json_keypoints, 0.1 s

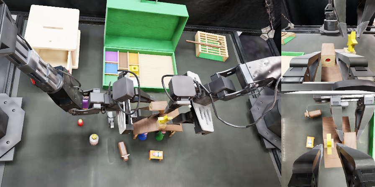R -34 -14 156, -2 50 -87, 100 4 0, 24. L 14 10 116, 3 -99 -12, -100 -3 0, 28. Camera -260 191 700, 46 -21 -86, -10 -98 19
{"right": {"points": [-31.2, -73.9, 259.8, -56.3, -14.7, 156.1, -12.0, -12.8, 155.9]}, "left": {"points": [10.3, 128.7, 130.3, -10.2, 8.9, 115.8, 37.8, 10.3, 115.8]}}

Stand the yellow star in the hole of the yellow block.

{"right": {"points": [-31.5, -70.3, 250.2, -56.4, -11.2, 146.4, -12.0, -9.4, 146.3]}, "left": {"points": [10.3, 128.6, 130.1, -3.6, 9.0, 115.8, 31.2, 10.0, 115.8]}}
